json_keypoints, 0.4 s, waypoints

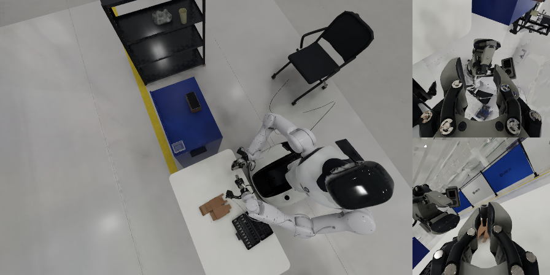R 374 -311 187, 93 14 33, 31 -77 -56, 11. L 385 -237 214, -15 -83 -54, 7 -55 83, 42. Camera 641 -246 1531, -15 -27 -95, -88 48 0
{"right": {"points": [261.9, -327.3, 147.6, 369.3, -299.1, 195.7, 378.7, -322.7, 178.6]}, "left": {"points": [403.2, -137.6, 278.7, 387.2, -254.1, 239.7, 383.0, -219.6, 188.0]}}

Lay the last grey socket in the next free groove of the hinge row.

{"right": {"points": [260.0, -314.0, 140.8, 366.9, -290.1, 190.8, 373.6, -305.4, 179.8]}, "left": {"points": [400.9, -150.0, 271.1, 386.4, -267.4, 233.5, 380.4, -232.3, 180.4]}}
